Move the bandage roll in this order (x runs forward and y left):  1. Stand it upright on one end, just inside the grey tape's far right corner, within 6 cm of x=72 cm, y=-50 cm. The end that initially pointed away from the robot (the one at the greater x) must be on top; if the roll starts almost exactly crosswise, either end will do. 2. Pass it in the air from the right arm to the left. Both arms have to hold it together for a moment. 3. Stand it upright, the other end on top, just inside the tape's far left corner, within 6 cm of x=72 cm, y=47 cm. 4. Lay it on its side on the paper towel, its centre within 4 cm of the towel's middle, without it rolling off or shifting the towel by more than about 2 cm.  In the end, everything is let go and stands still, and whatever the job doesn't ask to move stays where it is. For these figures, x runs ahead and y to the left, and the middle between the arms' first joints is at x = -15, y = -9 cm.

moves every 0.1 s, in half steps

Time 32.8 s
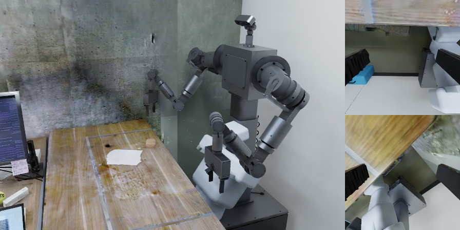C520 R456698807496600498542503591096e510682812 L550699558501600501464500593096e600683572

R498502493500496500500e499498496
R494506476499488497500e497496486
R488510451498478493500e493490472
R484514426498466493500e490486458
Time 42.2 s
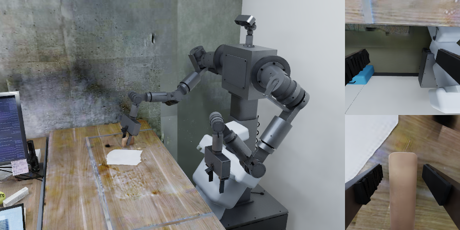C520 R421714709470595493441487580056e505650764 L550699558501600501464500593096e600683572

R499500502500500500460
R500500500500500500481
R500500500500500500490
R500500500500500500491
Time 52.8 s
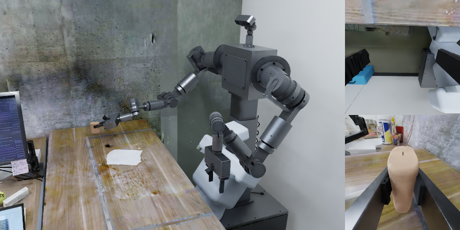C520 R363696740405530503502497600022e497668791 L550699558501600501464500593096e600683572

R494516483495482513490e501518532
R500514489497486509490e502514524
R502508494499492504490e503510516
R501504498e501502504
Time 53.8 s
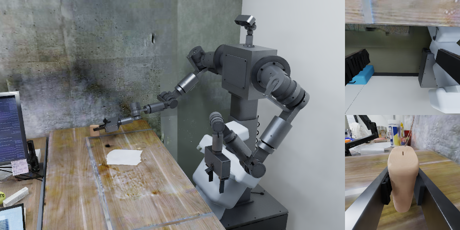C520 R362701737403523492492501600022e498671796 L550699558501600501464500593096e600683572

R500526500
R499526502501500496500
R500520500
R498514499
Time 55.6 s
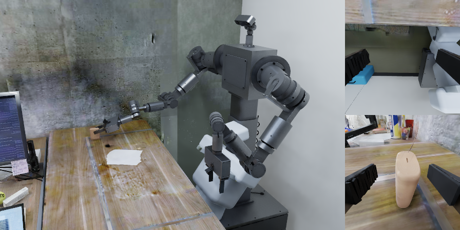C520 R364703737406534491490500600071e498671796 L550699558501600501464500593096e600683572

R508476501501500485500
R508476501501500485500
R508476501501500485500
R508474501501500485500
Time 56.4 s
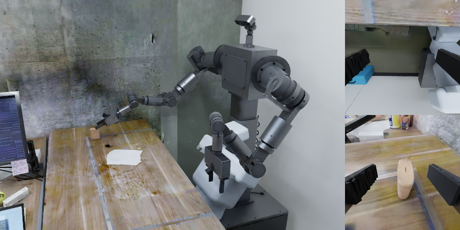C520 R367696738413549492491501600071e496668794 L550699558501600501464500593096e600683572

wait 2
R496510501
R489520500498498499500
R487522502
R488524504498498499500
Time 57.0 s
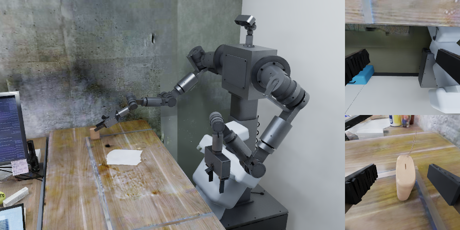C520 R365700738414550490490502599071e495668795 L550699558501600501464500593096e600683572

R489524502
R489522502
R493510502
R496508501
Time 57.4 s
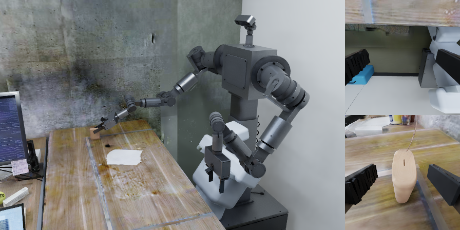C520 R363704738414550489489503599071e493667795 L550699558501600501464500593096e600683572

R494510500
R496508501
R496506501
R497504501498500499460
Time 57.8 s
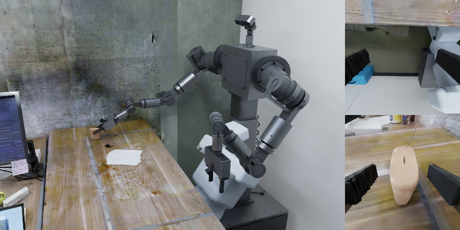C520 R362706738414550489489503599059e493666795 L550699558501600501464500593096e600683572

R499500502498500499460
R500498500500500500465
R500500500500500500477
R500500500500500500491
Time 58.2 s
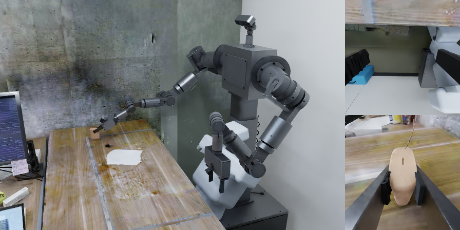C520 R362705738414550489489503599022e493666795 L550699558501600501464500593096e600683572

R500500500500500500491
R500500500500500500491
R500488500
R500476500
R500474500
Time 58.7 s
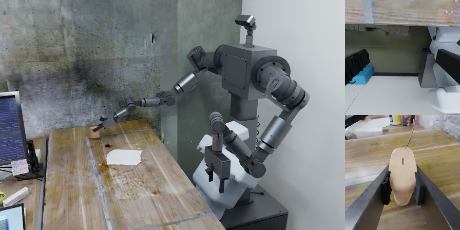C520 R362702738414550489489503599022e493666795 L550699558501600501464500593096e600683572

R500482500
R498480499
R498474499
R500472500
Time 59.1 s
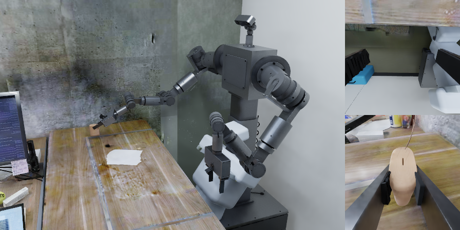C520 R362697738414550489489503599022e492666795 L550699558501600501464500593096e600683572

R500482500
R500494500
hold
hold
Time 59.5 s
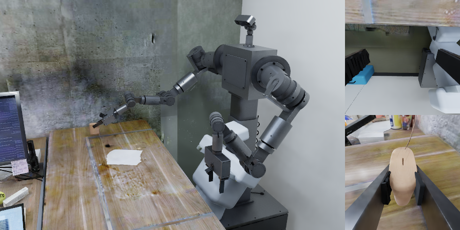C520 R362696738414550489489503599022e492666795 L550699558501600501464500593096e600683572

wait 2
R505500491494500498490e503500497
R519504464480502491490e510500484
R541510430460508481490e518496468
R563512397442512472490e527494455
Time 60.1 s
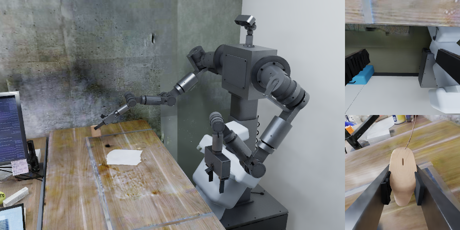C520 R368697727419555480495527596022e495665790 L550699558501600501464500593096e600683572

R585508371431514462490e535492445
R604502350420516452490e542488437
R620490335412518442490e551486431
R638476327411520434490e558482428
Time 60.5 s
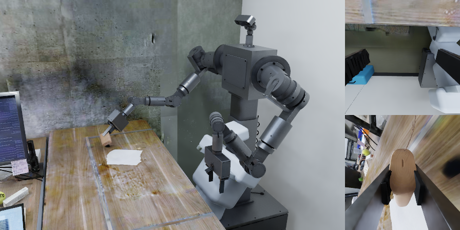C520 R393696693439563451529575560022e505662776 L550699558501600501464500593096e600683572

R645460330412520425490e562478429
R651446338413520417490e565474432
R650432352418518415490e568474437
R645424366425514413490e568472442
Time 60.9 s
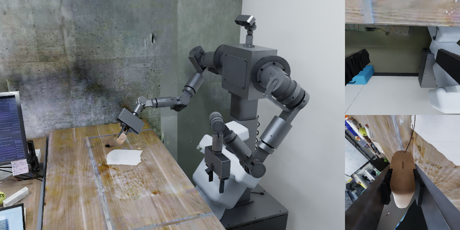C520 R425683659467550420581558503022e519657762 L550699558501600501464500593096e600683572

R633422387433510416490e563470449
R613422411443508422490e558474457
R595430432453504430490e550476467
R574442450461502443490e541480475
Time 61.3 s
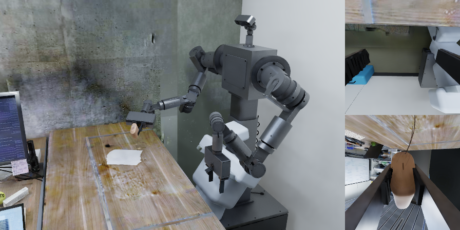C520 R448666641485526404599501485022e530651753 L550699558501600501464500593096e600683572

R552458468473502458490e532486482
R530478483486500476490e521492490
R511494493496500492490e508496496
hold
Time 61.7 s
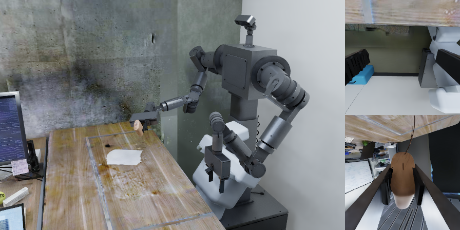C520 R454662638488518402597484485022e534649751 L550699558501600501464500593096e599683572

hold
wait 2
L482498508503500503500e492498505
L433494531509502512500e468492518
L375484563517506523500e439480537
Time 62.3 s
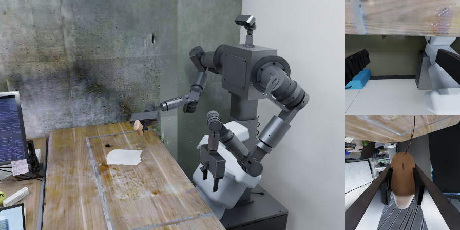C520 R454662638488518402597483485022e534649751 L539698563494600506465493594096e594681575

L325464594524508532500e415468552
L295438619531508539500e401452562
L280408641534510542500e394438570
L284378653535510543500e393424572
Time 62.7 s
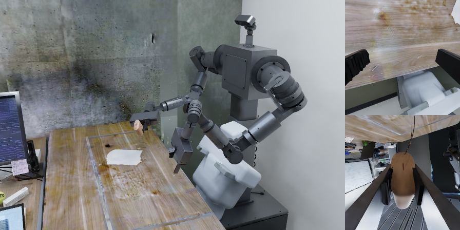C520 R454662638488518402597484485022e534649751 L494682591467589530479462590096e573670588

L308360660534510540500e406418570
L337350655531512539500e418416566
L370356634524510532500e435422555
L411386604520508522500e453436540
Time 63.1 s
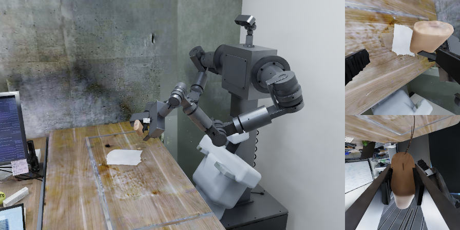C520 R454662638488518402597484485022e534649751 L461652622448569551499440580096e557654601

L455430560510504512500e474462525
L486474520e490486509
L499496504
hold
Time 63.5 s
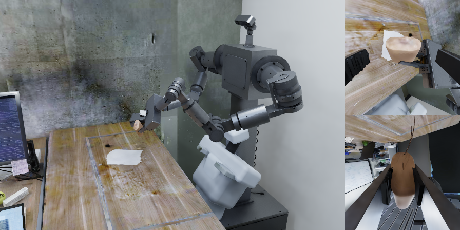C520 R454662638488518402597484485022e534649751 L457646627446565553502438578096e555650604

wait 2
L482518515e500498506
L453552542501502498500e498496516
L455558547e498496518
L483530524e499498508
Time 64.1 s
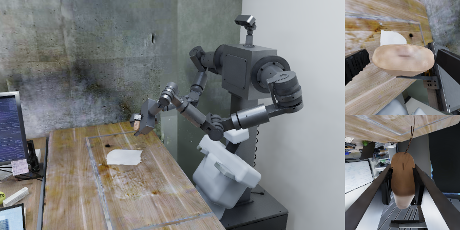C520 R454662638488518402597484485022e534649751 L449654634447566554502437578096e554649606

L499506504
hold
hold
hold
L500500500498500499460
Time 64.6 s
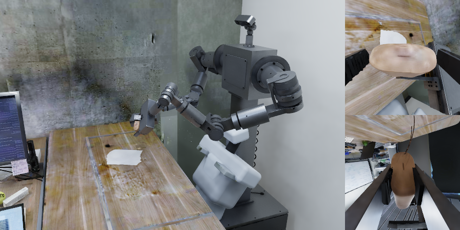C520 R454662638488518402597484485022e534649751 L449655635448566554502438578083e554649607

L500500500498500499460
L500500500500500500478
L500500500500500500488
L500500500500500500492
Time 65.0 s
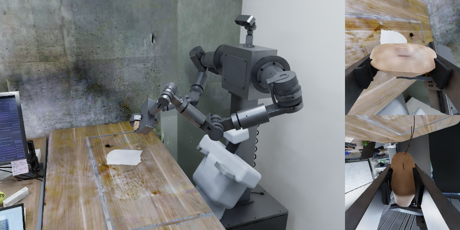C520 R454662638488518402597483485022e534649751 L449655635448566554502438578056e554649607

L500500500500500500492
L500500500500500500492
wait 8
R500500500500500500540
R500500500500500500540
R500500500500500500537
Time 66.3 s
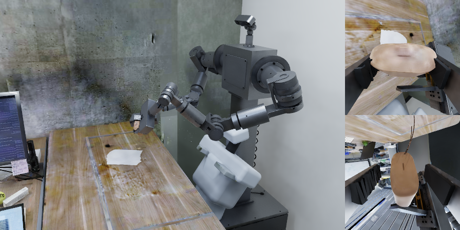C520 R454662638488518402597483485068e534649751 L449655635448566554502438578056e554649607

R500500500500500500519
hold
hold
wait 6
R499500502504496506500e493500502
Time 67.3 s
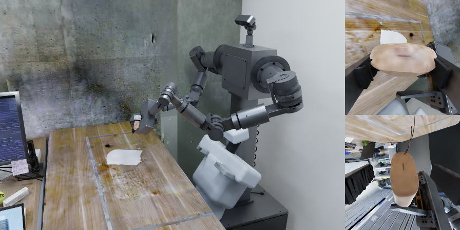C520 R454662638488518402597483485080e534649751 L449655635448566554502438578056e554649607

R498506510516486521500e469500508
R489520526532474540500e441498517
R470544553550466555500e415494524
R440572595566462558500e397488532
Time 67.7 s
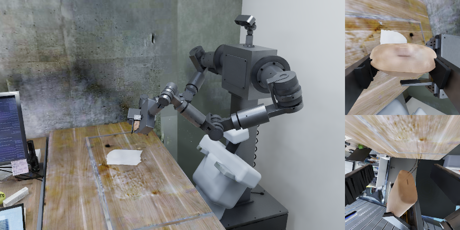C520 R451671647500547412598518509080e520649756 L449655635448566554502438578056e554649607

R403590648580466555500e387482542
R368588703591476548500e386478550
R353570740592486540500e393474555
R357540758587496530500e405474557
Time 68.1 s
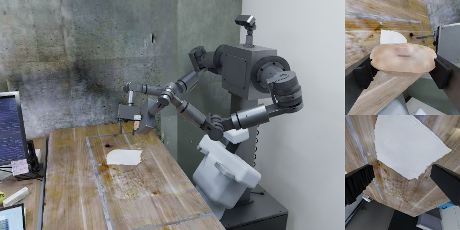C520 R424689693488592462585529545080e497644766 L449655635448566554502438578056e554649607

R377510744576506519500e419474553
R412492694556508510500e440476542
R449488617532508505500e464486527
R481494540509504503500e488496510
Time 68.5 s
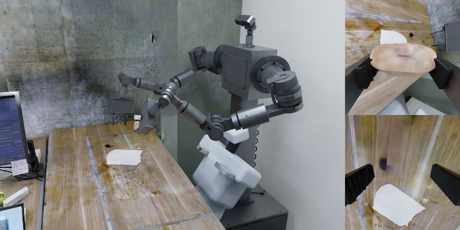C520 R408688728480598497585518549080e485640774 L449655635448566554502438578056e554649607

R495498507
hold
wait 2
L491514478496494499490e500502487
L467552416484478496490e504508455
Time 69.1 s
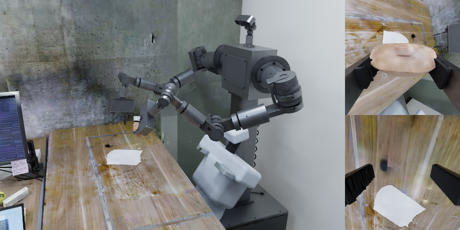C520 R408688728480598497585519549080e485640774 L447658630445568549498440580056e555650603

L448596334470460493490e511512417
L447626259458448491490e520514388
L466638202451444495490e530514371
L496634168446446497490e545512365
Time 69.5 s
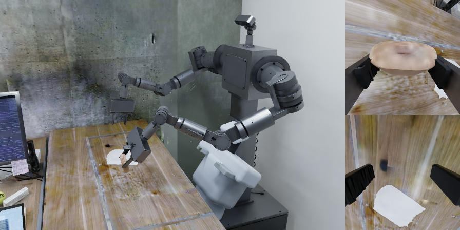C520 R408688728480598497585519549080e485640774 L437684574437578501462468587056e560653580

L511574308469470497490e527504425
L528556312469476497490e530502430
L544566239455468501490e544498408
L556554265460474498490e545500418
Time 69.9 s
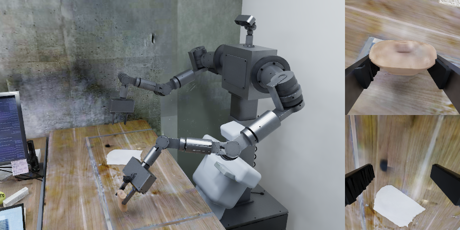C520 R408688728480598497585519549080e485640774 L443699524441573465443493582056e567653562

L543528358475486497490e527496450
L519508447492496499490e511500481
L503502491
hold
